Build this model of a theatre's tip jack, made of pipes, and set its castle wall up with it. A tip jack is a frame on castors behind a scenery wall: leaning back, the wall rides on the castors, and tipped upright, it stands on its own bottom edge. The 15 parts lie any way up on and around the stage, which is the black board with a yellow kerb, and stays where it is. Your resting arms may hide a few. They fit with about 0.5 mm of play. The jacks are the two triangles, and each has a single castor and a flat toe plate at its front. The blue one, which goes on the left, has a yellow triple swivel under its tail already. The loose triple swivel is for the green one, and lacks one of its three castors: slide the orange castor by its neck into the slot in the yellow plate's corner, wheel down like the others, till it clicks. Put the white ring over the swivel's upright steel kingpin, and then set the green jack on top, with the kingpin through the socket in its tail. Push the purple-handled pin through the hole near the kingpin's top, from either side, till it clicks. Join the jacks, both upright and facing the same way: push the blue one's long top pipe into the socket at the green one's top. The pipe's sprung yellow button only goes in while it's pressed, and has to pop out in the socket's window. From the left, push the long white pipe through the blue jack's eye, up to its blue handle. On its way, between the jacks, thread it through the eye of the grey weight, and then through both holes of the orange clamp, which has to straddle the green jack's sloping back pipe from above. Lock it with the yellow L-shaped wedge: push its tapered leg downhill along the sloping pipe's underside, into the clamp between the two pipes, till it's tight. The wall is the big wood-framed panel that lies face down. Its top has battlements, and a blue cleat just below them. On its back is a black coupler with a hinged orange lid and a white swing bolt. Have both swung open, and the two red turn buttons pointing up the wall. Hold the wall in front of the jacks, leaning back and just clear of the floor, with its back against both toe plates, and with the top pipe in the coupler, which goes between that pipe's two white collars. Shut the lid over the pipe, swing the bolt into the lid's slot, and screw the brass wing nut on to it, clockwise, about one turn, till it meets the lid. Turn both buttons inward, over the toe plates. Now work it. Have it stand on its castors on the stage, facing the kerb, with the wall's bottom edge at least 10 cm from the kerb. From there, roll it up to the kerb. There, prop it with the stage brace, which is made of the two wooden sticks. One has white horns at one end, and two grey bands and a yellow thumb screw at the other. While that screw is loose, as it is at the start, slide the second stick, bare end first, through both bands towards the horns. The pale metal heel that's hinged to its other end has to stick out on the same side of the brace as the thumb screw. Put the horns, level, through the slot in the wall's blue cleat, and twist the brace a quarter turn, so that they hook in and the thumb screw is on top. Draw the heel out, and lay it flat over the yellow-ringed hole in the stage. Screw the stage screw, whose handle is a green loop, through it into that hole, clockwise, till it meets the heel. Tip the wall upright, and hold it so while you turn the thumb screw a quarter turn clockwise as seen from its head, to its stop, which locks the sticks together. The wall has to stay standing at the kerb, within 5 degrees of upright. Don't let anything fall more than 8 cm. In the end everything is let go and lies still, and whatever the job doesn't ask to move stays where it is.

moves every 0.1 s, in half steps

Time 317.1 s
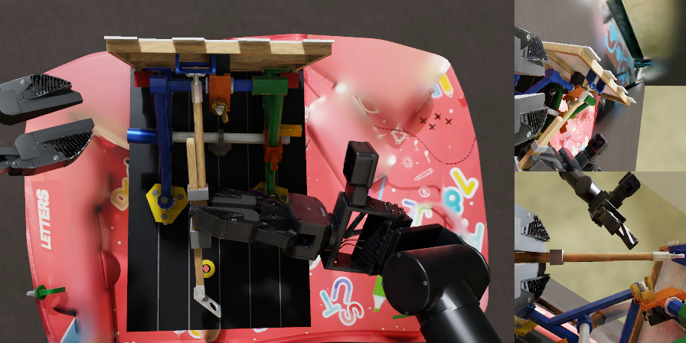C580 R490677267402486514497583555012e580635195 L461650290581542541545500411021e375589193

R500504494
R500504494502502502490
hold
hold
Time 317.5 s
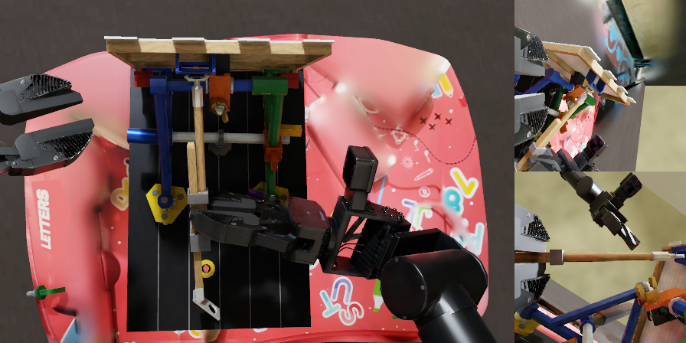C580 R490678266402486515496583556012e580635194 L461650290581542541545500411021e375589193

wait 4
R500498504
R498496506
R499494510
R500494510
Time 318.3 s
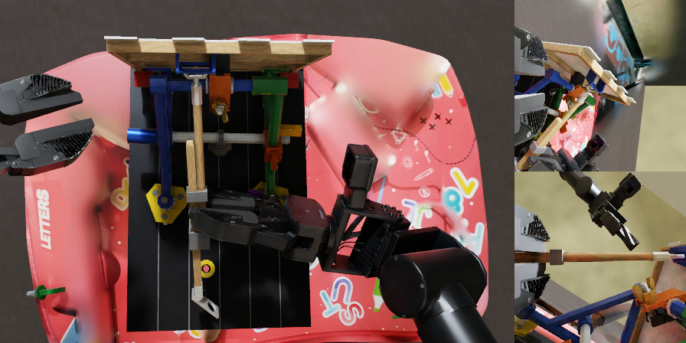C580 R490677266402485515496583556012e580635195 L461650290581542541545500411021e375589193

R500494510
R500494510
R501494512
R501492514
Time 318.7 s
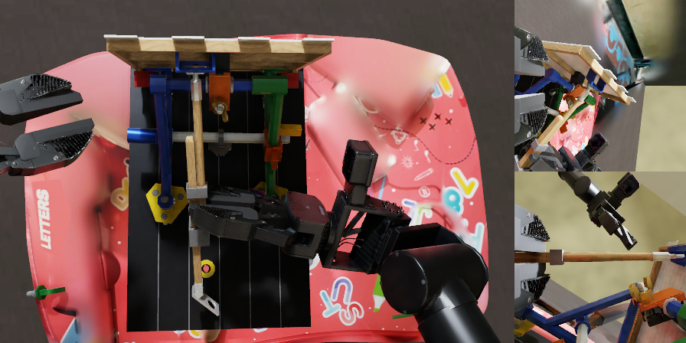C580 R490677268402486515496583556012e580635196 L461650290581542541545500411021e375589193

R501490514
R501490514
R501490512
R500490510
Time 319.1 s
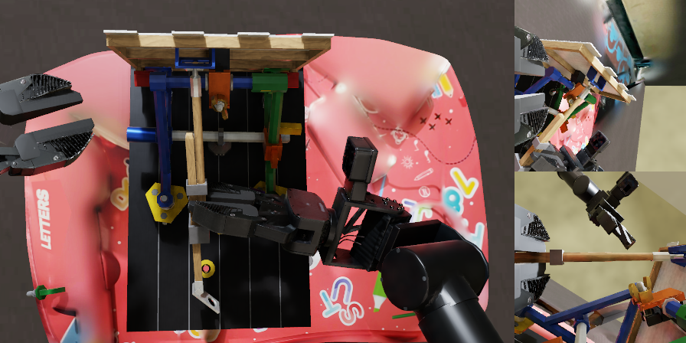C580 R490676268402486515496583555012e580634196 L461650290581542541545500411021e375589193

R500492510
R500492510
R500492510
R500492510
R500492510
R500492508
R502492508
R502492508
R500492508
R500492508
R502492508
R502494504
R502496500
R502498498
R502502494
R504504492498500498490
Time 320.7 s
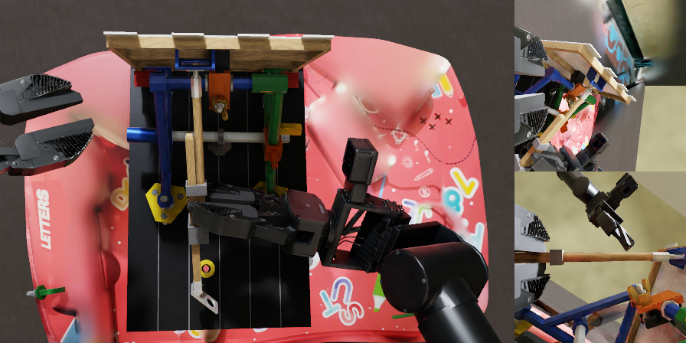C580 R489676268402486515496583556012e580635195 L461650290581542541545500411021e375589193

R503504490
R502504494
hold
hold
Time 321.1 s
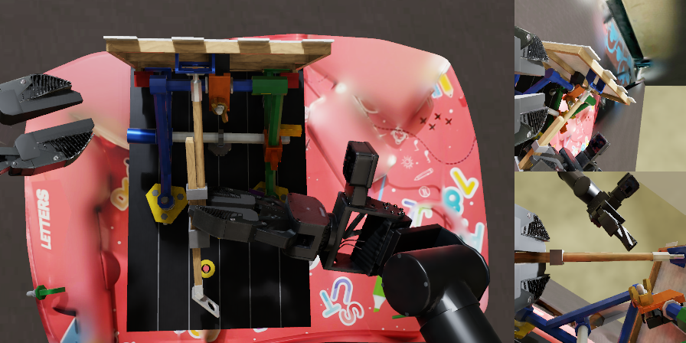C580 R490676267402486515497583555012e581635195 L461650290581542541545500411021e375589193

hold
R502504496
R502506494502500500490
R502506492
R500506492
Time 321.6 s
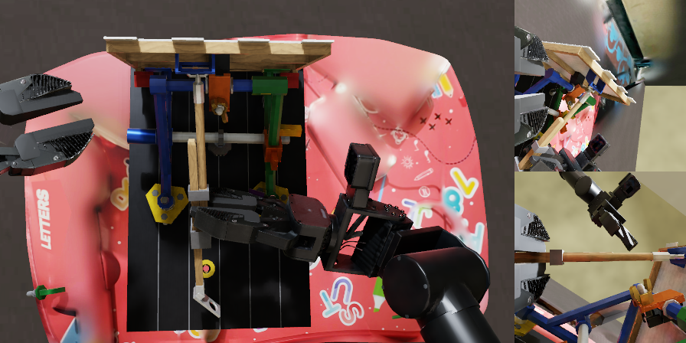C580 R490677266402486515497583556012e581635194 L461650290581542541545500411021e375589193

R498504492
R498502494
R498502494
R498502496
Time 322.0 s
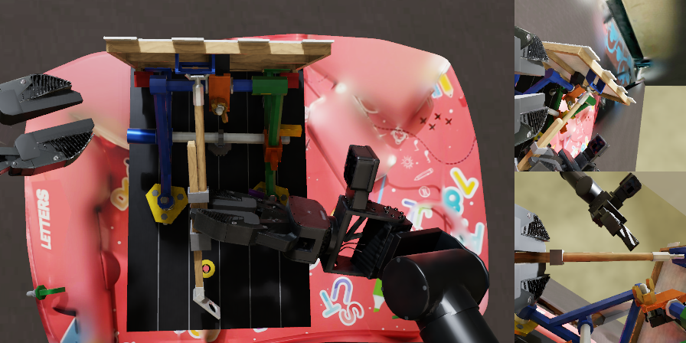C580 R490677266402486515497583556012e581635194 L461650290581542541545500411021e375589193

hold
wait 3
R500500498
R500500498502500498490
hold
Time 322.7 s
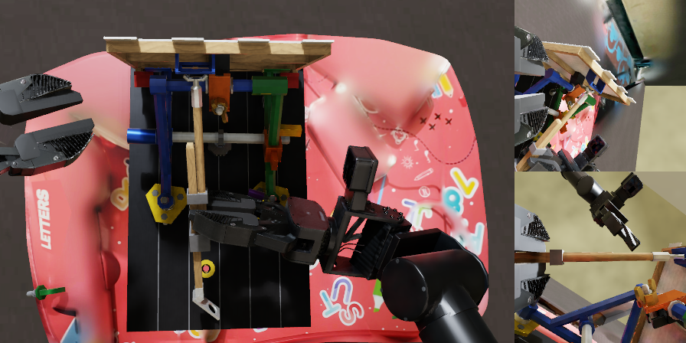C580 R490677266402486515497583556012e581635194 L461650290581542541545500411021e375589193

hold
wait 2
R500500504
R500496506
R500494508
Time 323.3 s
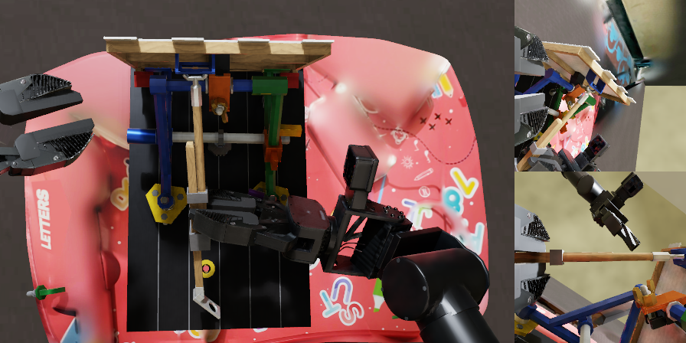C580 R490677266402487515498582557012e581635194 L461650290581542541545500411021e375589193

R500494508
R500494510
R501494512
R501492512
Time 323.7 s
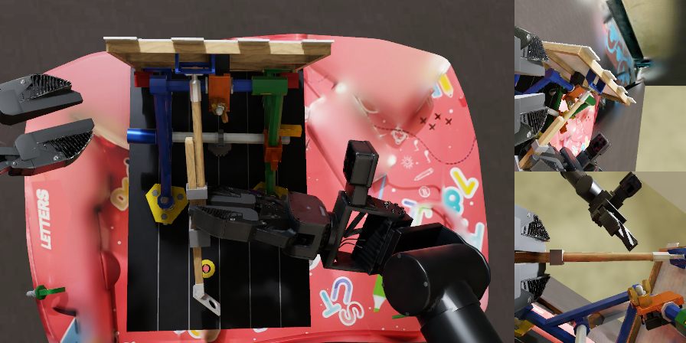C580 R490676267402487515497582557012e581634195 L461650290581542541545500411021e375589193

R501492512
R500492510
R500492510
R500494508
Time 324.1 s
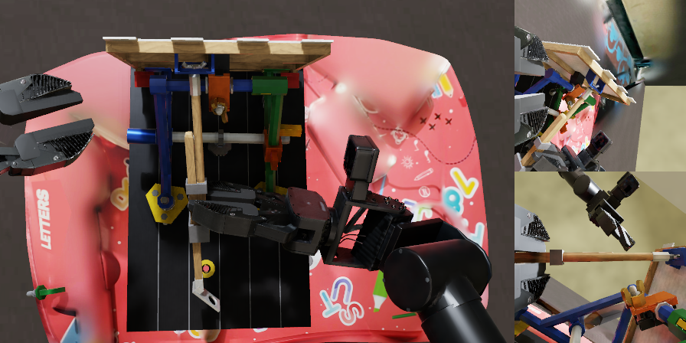C580 R490675269402487515497582557012e581634196 L461650290581542541545500411021e375589193

R500496506
R500498504
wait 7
R500500502500504494490 L501520478498502504500
R500502502501508488490 L502540456496504506500
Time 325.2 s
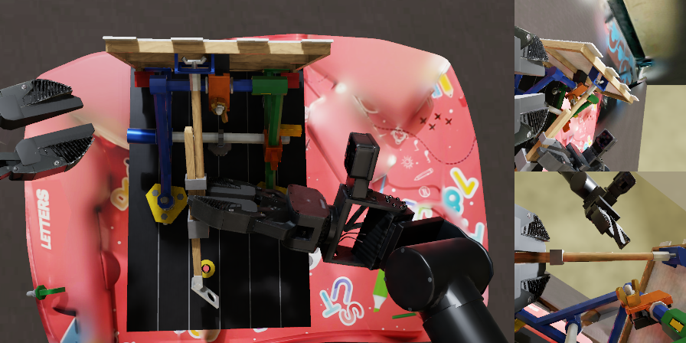C580 R489675270402490517501582557012e582634195 L461652288581544540544501410021e374589192

R502502498501508488490 L503546450496506506500
R500500498501510486490 L503546450496506508500
R500502498501512484490 L501548448496504508500
R502502498501510486490 L502544450496504506500
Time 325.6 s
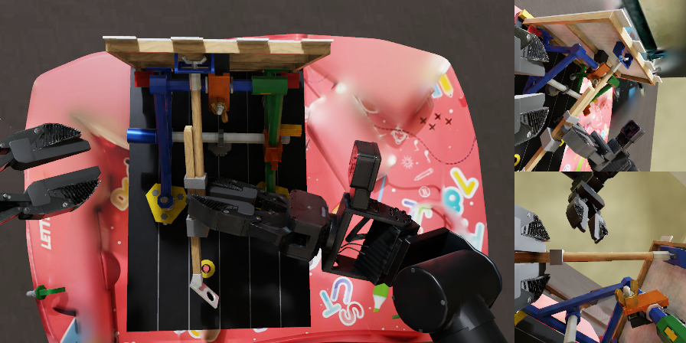C580 R489676270403500525515581557012e586634189 L461662278580549536541501409021e374588189

R502502498501510486490 L501546448496504506500
R502502500503510482490 L503546446496506508500
R502502498503510484490 L503546448494506506500
R502502498503510486490 L502544450496504506500
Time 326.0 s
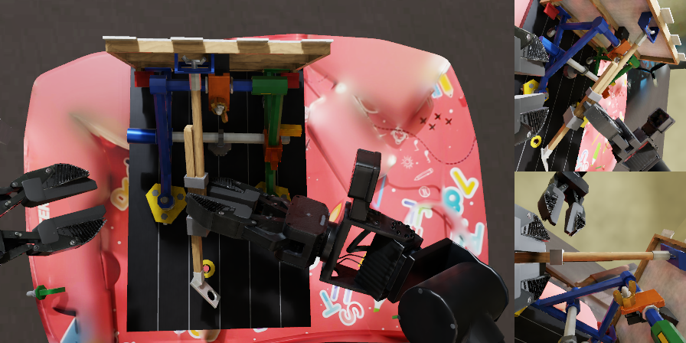C580 R489676271406511532528578556012e588633183 L462671267578554532537501407021e373588187

R502502498503510484490 L501548448496504508500
R502502498503510486490 L503544448496504506500
R502502498503510486490 L503544450496504506500
R500502500503512484490 L501548446496506508500
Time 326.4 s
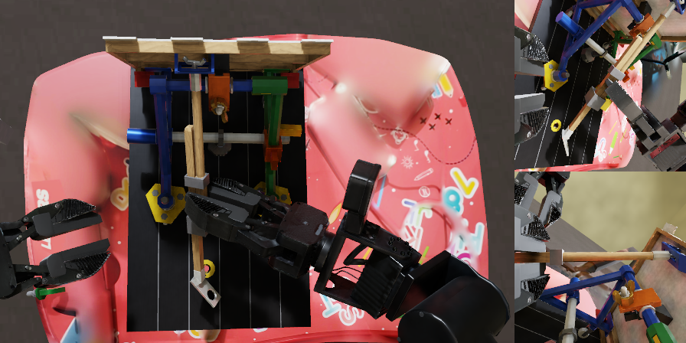C580 R490677271411521540542572555012e589633179 L462680257576558529535501406021e373589185

R502500500503510486490 L502544450496504506500
R502502498503510486490 L503544450496504506500
R500502500503510484490 L505546446496506506500
R500502500501510486490 L505544450494504506500
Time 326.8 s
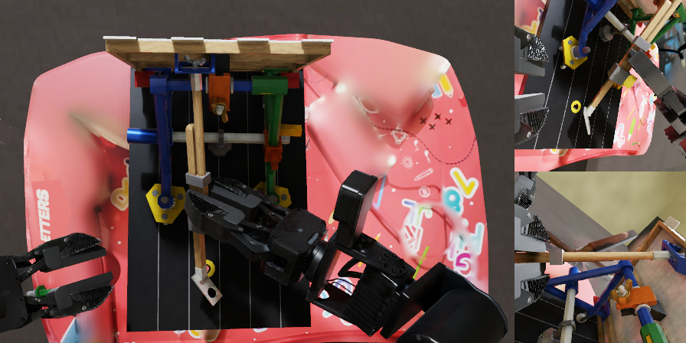C580 R490678272417530548554566553012e590632175 L462689247574563525531501405021e374590184

R500502500503510486490 L504542452494504506500
R500504498503510488490 L504538456496504506500
R498502498501508490490 L504536460498504504500
R498502498502506492490 L502530468498502504500e505514488
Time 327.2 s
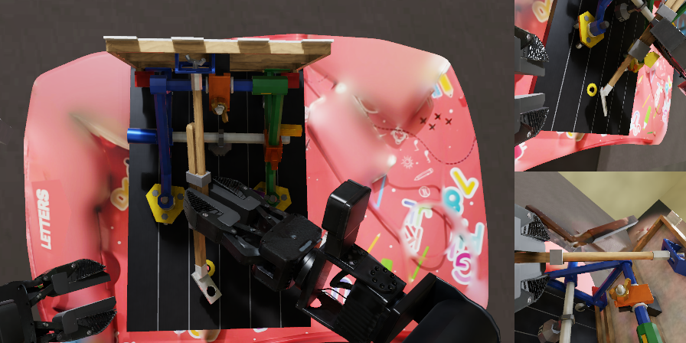C580 R490678273423535554563560550012e589633172 L462697239572566522529500404021e374592183

R500500498502504494490 L503518482
R500502500503508488490 L504504494
R500506502505514482490
R498506500505516480490e473508475
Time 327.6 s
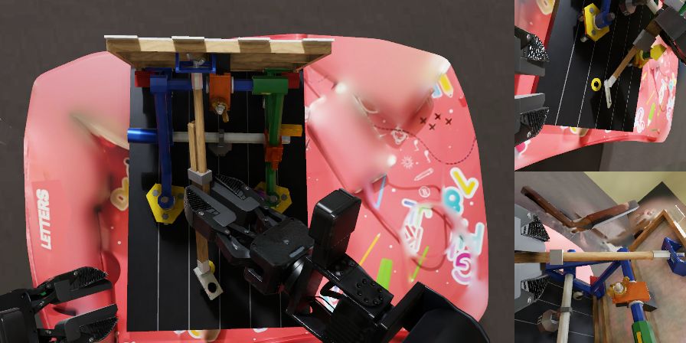C580 R491679274432542561573551546012e586633170 L462698237571567521529500404021e374593181

R498504500505516480490e471508475
R498504498505518480490
R498506500505518480490
R498506500505516480490
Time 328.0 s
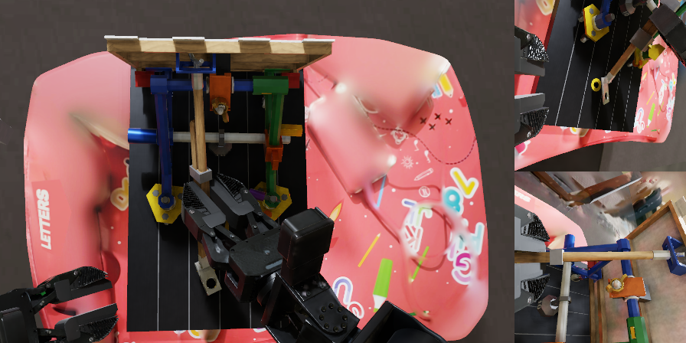C580 R492681275448548571585536537012e580635166 L462698237571567521529500404021e374593181

R498506500505516480490
R498506500505518482490
R498506500505518482490e478506505
R498506502507518480490e481508513
